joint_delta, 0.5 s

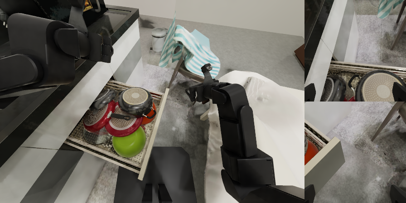R joints -3 13 3 -120 -20 10 76, 509 -181 -53, 68 25 -69, 37 -93 3, 80. L joints 65 -50 -73 135 33 66 -81, 539 206 129, 80 -4 -60, -15 -98 -13, 83. Torso joints 100. Base. Camera 219 23 323, 50 0 -87, 0 -100 0

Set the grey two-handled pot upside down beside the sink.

R365656684468321361632484 L554528461429686387509478 B500500500
